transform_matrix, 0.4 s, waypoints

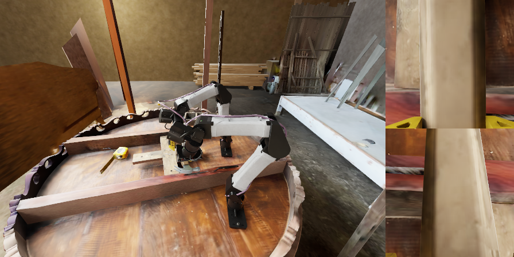R 269 38 173, -17 76 -63, 94 32 12, 59. L 235 133 184, 29 -44 -85, -93 -34 -15, 31. Camera 149 713 663, 7 -87 -48, -100 -8 0
right matrix: -0.292 0.941 -0.174 0.269 0.571 0.317 0.757 0.038 0.767 0.122 -0.630 0.173; gripper: 0.059
left matrix: 0.220 -0.930 0.294 0.235 -0.830 -0.337 -0.445 0.133 0.513 -0.146 -0.846 0.184; gripper: 0.031

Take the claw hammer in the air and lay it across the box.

right matrix: -0.307 0.938 -0.164 0.270 0.567 0.318 0.759 0.040 0.764 0.140 -0.630 0.174; gripper: 0.056
left gripper: 0.000
